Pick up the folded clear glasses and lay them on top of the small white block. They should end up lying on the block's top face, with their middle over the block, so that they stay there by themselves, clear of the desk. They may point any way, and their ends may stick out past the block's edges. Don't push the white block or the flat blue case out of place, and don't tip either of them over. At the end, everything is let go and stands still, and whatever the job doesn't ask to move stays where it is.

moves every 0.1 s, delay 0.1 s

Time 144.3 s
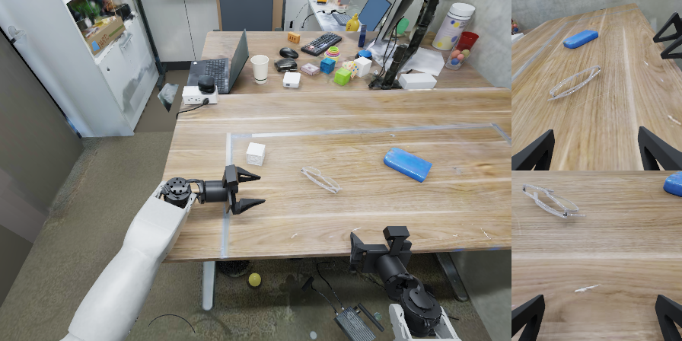C551 R574658325498540592600502501089e570643167 L505642350596523517512521403068e420641238 E500551

L514494512505509507500
L518493514506511508500
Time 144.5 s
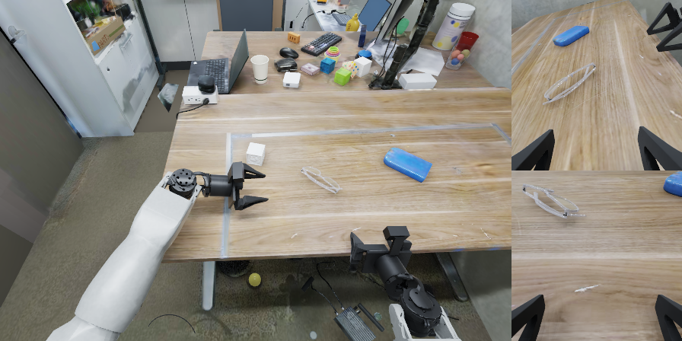C551 R574658325498540592600502501089e570643167 L507643352596528510504524403068e420640244 E500551

L515493512505510507500
L520494514505511509500
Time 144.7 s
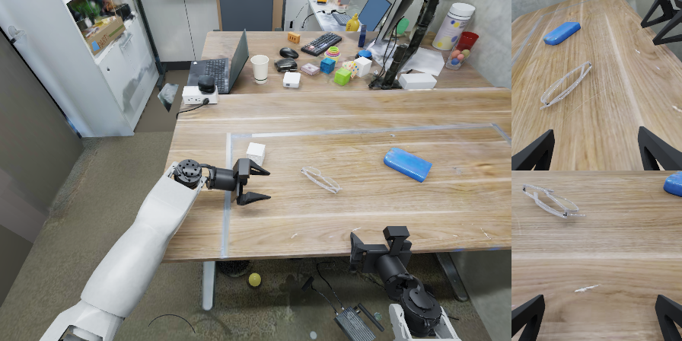C551 R574658325498540592600502501089e570643167 L511643354594535502493527404068e421637252 E500551

L517493512505509507500
L520493514506510510500
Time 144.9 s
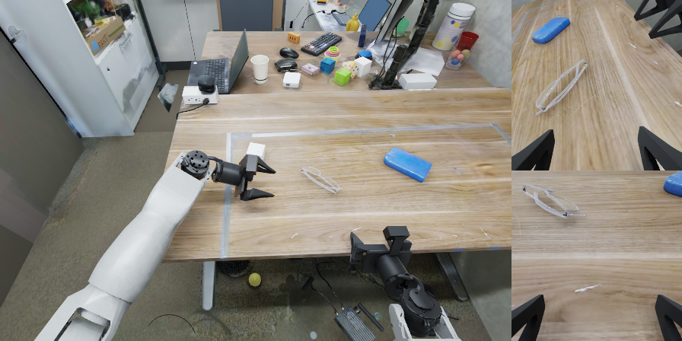C551 R574658325498540592600502501089e570643167 L513643355592539498486528405068e422635256 E500551

L516494511504508508500
L522496515506511512500
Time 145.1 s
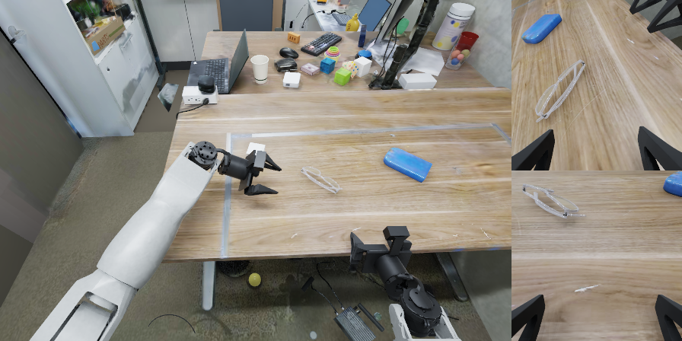C551 R574658325498540592600502501089e570643167 L516643357589545493478529407068e424633262 E500551

L530495517507515517500
L536495522508516522500e528466557
